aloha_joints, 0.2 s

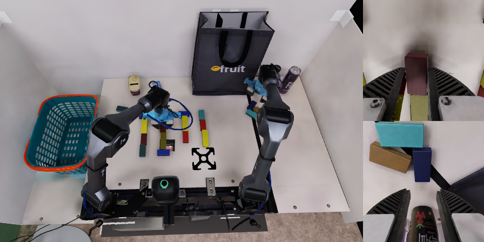R joints -13 123 -103 -8 60 31, 473 -417 46, 21 -17 -96, 65 76 0, 42. L joints -36 118 -89 0 66 -35, 328 56 23, 0 -1 -100, -1 -100 1, 26. Camera -158 -3 931, 49 -3 -87, -3 -100 2
[-0.623, 2.056, -1.555, -0.001, 1.156, -0.604, 0.28, -0.225, 2.152, -1.791, -0.133, 1.052, 0.547, 0.44]

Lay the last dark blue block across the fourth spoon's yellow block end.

[-0.629, 2.058, -1.538, 0.004, 1.141, -0.611, 0.40, -0.226, 2.194, -1.749, -0.124, 1.004, 0.549, 0.45]
